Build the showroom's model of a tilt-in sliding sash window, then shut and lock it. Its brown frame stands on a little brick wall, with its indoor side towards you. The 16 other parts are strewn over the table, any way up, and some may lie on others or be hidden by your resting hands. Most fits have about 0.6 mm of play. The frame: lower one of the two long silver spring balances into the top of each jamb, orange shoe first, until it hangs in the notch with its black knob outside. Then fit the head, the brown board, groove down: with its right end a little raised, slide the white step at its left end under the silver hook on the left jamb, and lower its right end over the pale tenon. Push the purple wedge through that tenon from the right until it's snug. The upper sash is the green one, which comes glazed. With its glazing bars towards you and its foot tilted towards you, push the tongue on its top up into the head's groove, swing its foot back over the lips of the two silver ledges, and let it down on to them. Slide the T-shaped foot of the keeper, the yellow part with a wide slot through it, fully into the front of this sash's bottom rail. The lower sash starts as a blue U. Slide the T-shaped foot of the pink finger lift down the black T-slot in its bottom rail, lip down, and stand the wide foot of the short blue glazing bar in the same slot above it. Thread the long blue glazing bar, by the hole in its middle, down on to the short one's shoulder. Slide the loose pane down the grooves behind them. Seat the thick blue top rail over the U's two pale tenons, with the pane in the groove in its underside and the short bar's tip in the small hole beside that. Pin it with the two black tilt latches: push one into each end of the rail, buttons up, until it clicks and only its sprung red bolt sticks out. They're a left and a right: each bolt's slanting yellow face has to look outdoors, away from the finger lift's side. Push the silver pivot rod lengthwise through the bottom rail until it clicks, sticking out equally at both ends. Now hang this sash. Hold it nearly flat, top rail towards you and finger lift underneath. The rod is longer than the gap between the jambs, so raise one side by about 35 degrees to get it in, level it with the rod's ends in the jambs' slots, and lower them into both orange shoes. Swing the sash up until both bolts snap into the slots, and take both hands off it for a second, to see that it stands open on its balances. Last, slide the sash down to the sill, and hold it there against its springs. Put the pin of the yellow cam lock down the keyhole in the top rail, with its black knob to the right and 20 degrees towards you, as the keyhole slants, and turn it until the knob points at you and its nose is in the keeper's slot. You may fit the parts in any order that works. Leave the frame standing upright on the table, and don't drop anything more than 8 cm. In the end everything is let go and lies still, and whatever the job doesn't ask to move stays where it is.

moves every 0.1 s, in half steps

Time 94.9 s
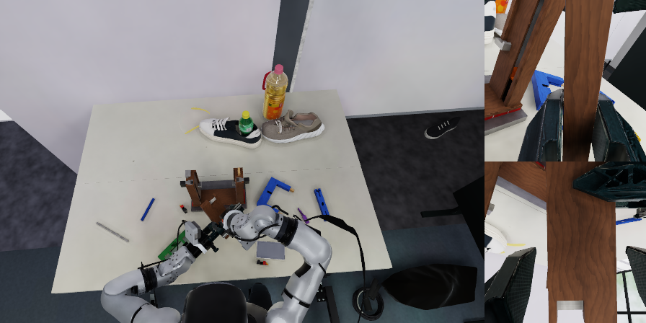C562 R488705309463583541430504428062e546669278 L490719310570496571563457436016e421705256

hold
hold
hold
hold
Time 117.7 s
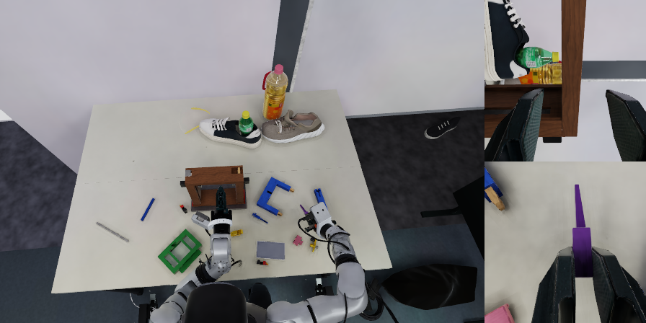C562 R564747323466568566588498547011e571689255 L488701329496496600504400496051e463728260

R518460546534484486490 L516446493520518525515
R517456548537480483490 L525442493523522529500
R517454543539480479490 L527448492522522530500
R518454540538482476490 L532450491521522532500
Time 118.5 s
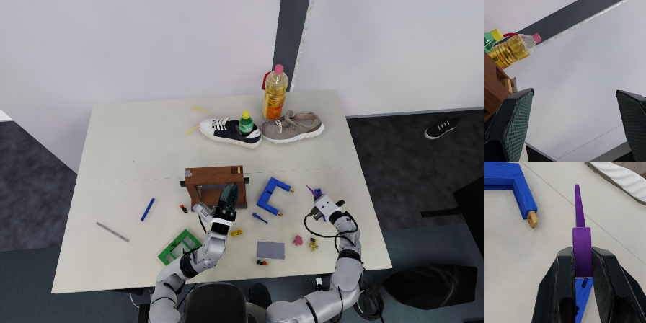C562 R569732338464543583571455554011e568695260 L498684326527474593538414465059e451721267

R504464523533486470490 L535472494518518535500
R497468525533486470490 L534474496517516537500
R484468524533486470490 L531478497517516537500
R475470524535484471490 L530482499515516538500e484470517
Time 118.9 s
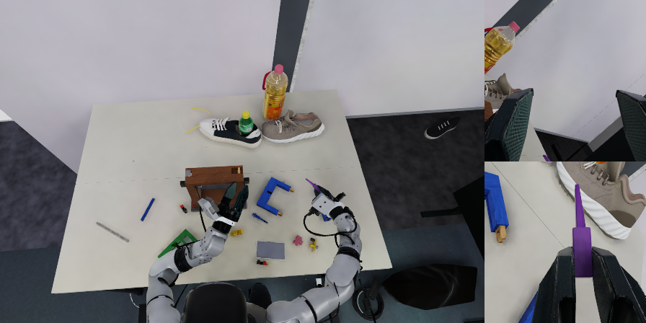C562 R569726342464533587559436548011e567697262 L504681325541472587551428452059e447715271

R455470525535482473490 L528486505513514538500e487470516
R441470528534482475490 L524486510513512538500
R432470524529480477490 L516486513512510535500
R422476523523480481490 L512490513509510532500
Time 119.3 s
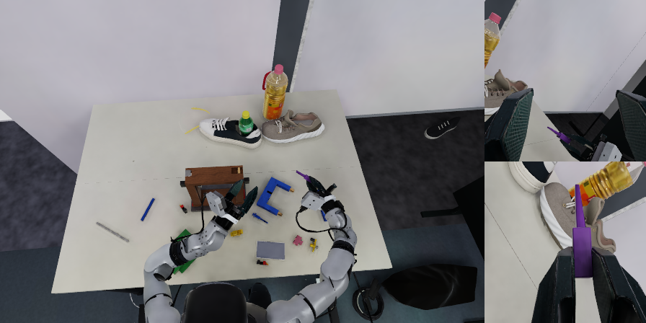C562 R559718348458517589543417536011e564698267 L510679324557477579562449440059e445709274

R426482518517482483490 L508492512507508526500
R424484512515482484490 L507494516505506526500
R425482509517482483490 L504494517505506526500
R426480507517482483490 L501492518506506524500
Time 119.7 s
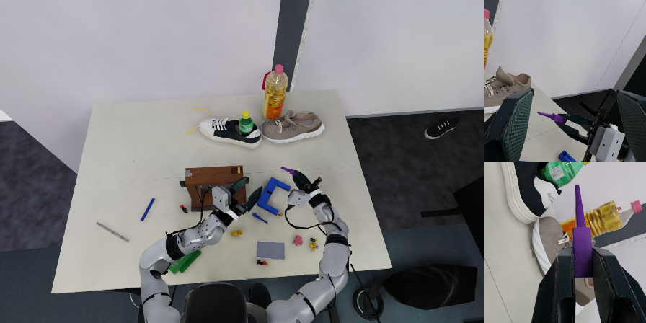C562 R546713350450510586531410529011e563695269 L513680326565485574566463435059e443703277

R426478502518482481490 L499492519505508526500
R421476498519482480490 L498490521502508527500
R429480495516484481490 L496490522501506524500
R429478489517486479490e504492495 L493490523498508525500
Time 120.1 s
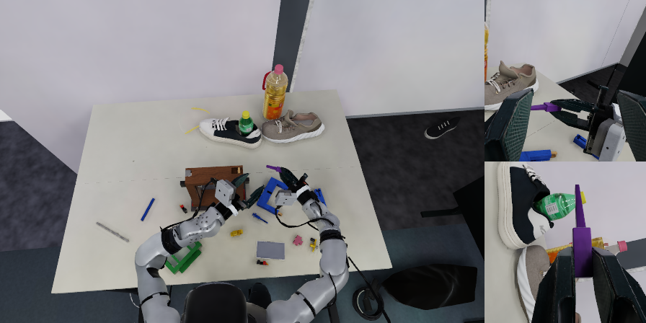C562 R535708350443506582520404521011e562692270 L514680327571494570567475430059e442697278

R426474485522484479490e505494493 L488490525497508529500
R436468487522486483490 L487488523495506524500
R436464483524486484490 L480492522490508524500
R434462478526486483490 L474490526487510527500e507452503
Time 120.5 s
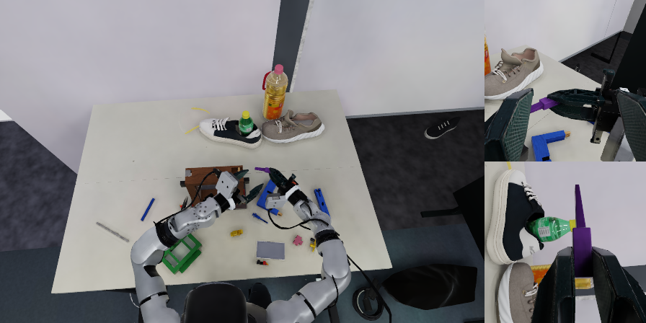C562 R524704347437504578505401510012e563690269 L513682330576512564565487425059e442687279

R449470482520490489490 L461494527477510530500e512446503
R470484490510494496490 L452500528472510527500
R488492497 L443510529471504523500
R493492501 L444522527473498519500
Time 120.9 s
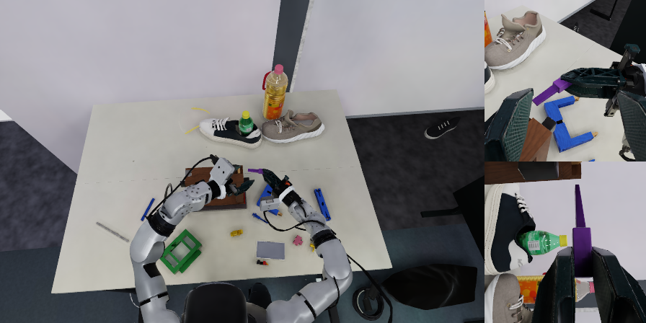C562 R520702346435503576502400505012e564689268 L507685334575537555563487423059e444679280

R494492500 L447526524475496514500
R492494499 L465506516487496506500
R492494499 L473500513493496501500
R494496500 L478498511496496500500
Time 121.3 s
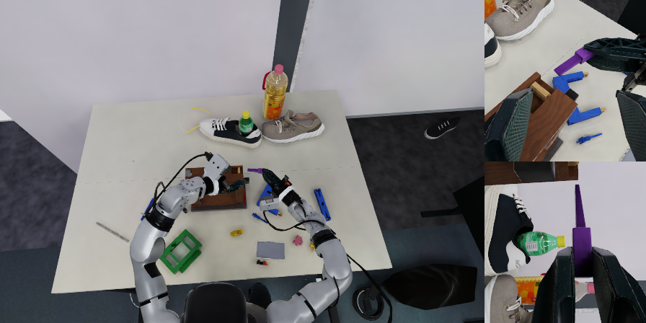C562 R519701346435502576502400504012e564689268 L501691336571548551564485425059e445676280

R496498500 L478498511497496501500
L481494510497496501500
L484490509
L483490510500496500500
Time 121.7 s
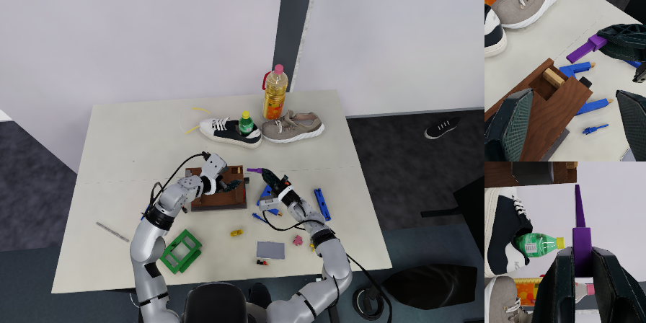C562 R519701346434501575502400504012e563689268 L498694337569552550566485426059e446676280

L485490509500496500500
L485490511
L488486508499498497500
L493482506
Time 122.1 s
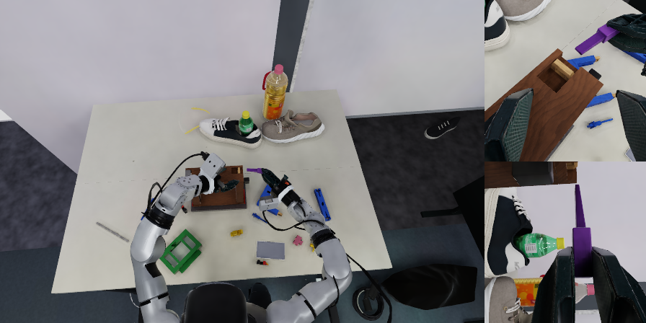C562 R519701346434501575502400503012e563689268 L496696338567555550566485427059e446676280

L495478507502496494500
L499478504502498494500
L499476504503498493500
L499476502503498493500
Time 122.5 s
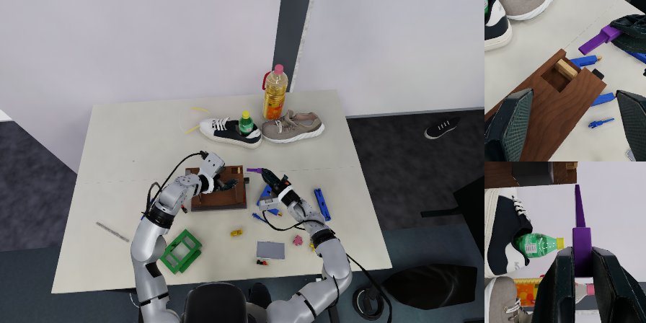C562 R519701346434501575502400503012e563689268 L496695339567554550567485427059e446675280

L499480502502498494500
L499486502
L500492500
L503496499
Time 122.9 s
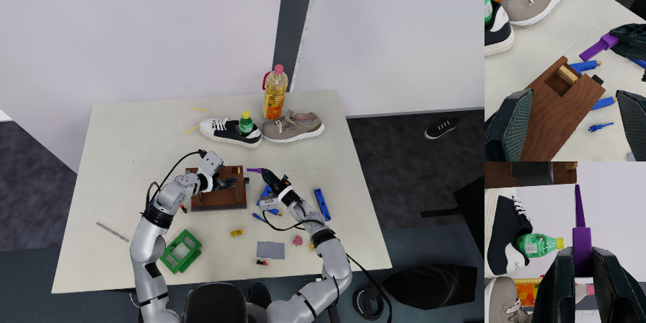C562 R519701346434501575502400503012e563689268 L496693339567553552567485428059e446675279

hold
hold
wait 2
R491500501501498498490
R485500500
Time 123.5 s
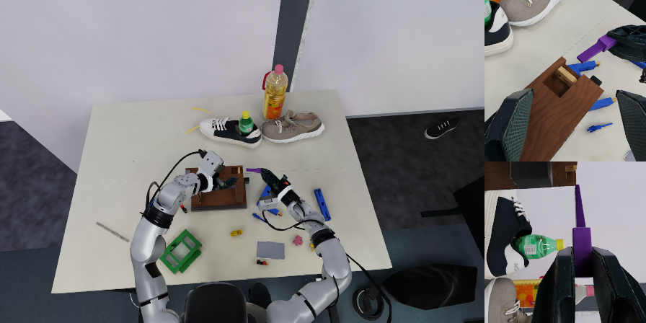C562 R518700346434501575502400503012e563689269 L496693339568553551567484428059e446675279

R485500500501498498490
R487504499
R486504498
R487504499
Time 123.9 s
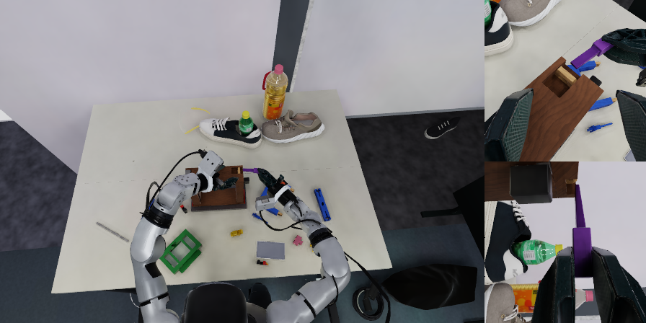C562 R515700346433501574502400503012e563689269 L496693339568553551567484428059e446675280

R492508499
R494510500
R496510499
R500508500
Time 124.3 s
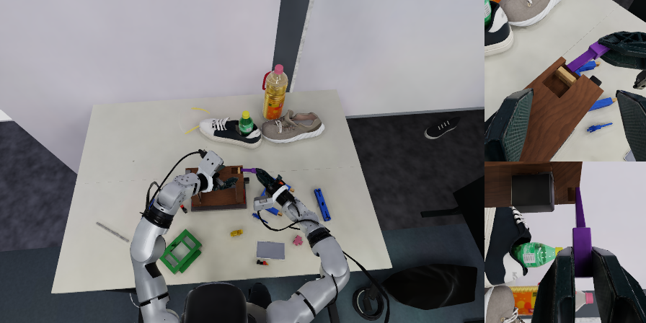C562 R514701346433501574501400502012e562690270 L496693339568553551567484428059e446675280

R501508498
R503510499
R503508499
R502508501
R502506501
R502504501
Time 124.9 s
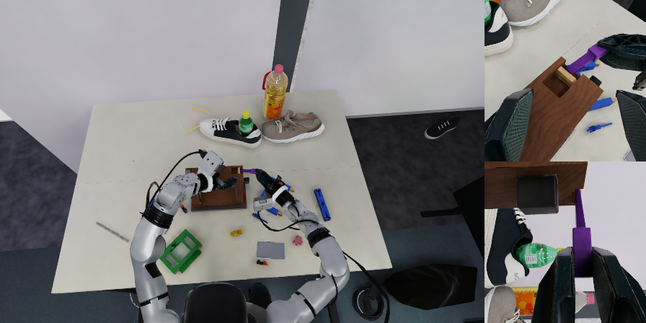C562 R514701346433501574501400503012e562690270 L496693339568553551567484428059e446675280

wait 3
R498502499
R496502500
R494502500
R493502497
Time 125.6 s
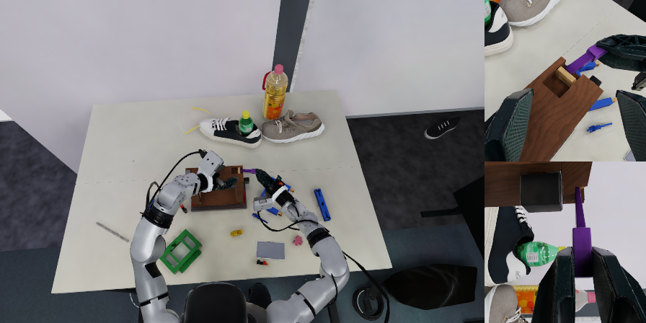C562 R514702346434501575501400503012e562690270 L496693339568553551567484428059e446675280

R493502495
R494502493
R497500492
R499500493
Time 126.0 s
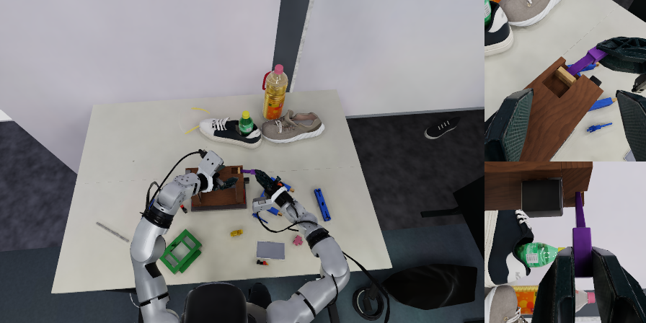C562 R514702345434501575501400503012e563690269 L496693339568553551567484428059e446675280

R499502493
R500502494
R500502496
hold
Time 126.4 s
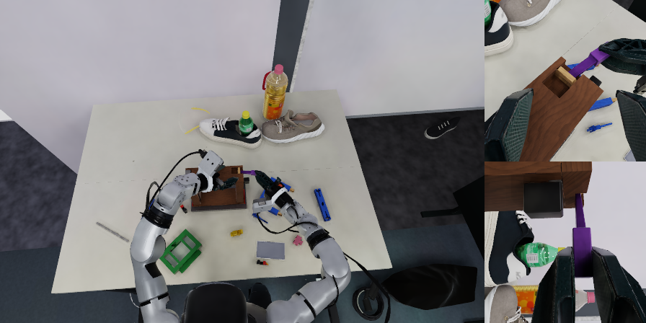C562 R514702344434501575501400502012e563690269 L496693339568553551567484428059e446675280

hold
hold
R497500501499494502490
R495500502499492502490
R492500503500488500490
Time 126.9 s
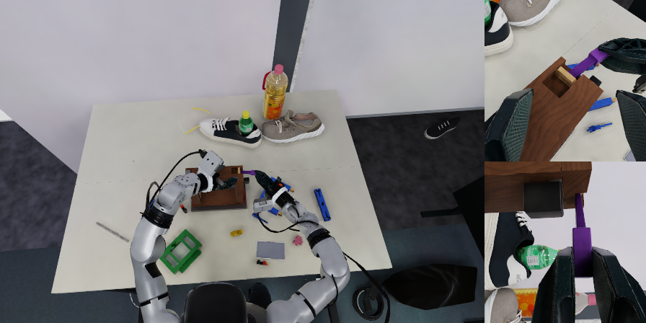C562 R514702345432500573502400503012e562690270 L496693339568553551567484428059e446675280

R491500505500488500490
R491500505500488500490
R490500503498488499490
R490500503499488497490
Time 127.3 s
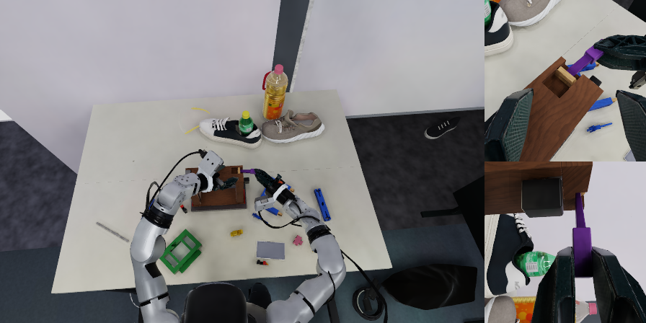C562 R513702346428500569502400503012e560691272 L496693339568553551567484428059e446675280

R490500503499488497490
R492500503500490500490
R493500501500490500490
R495500502500494500490
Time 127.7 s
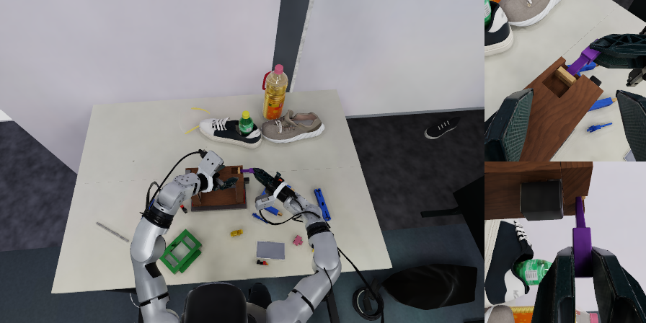C562 R512702347424500565502400503012e558692274 L496693339568553551567484428059e446675280

hold
hold
hold
hold
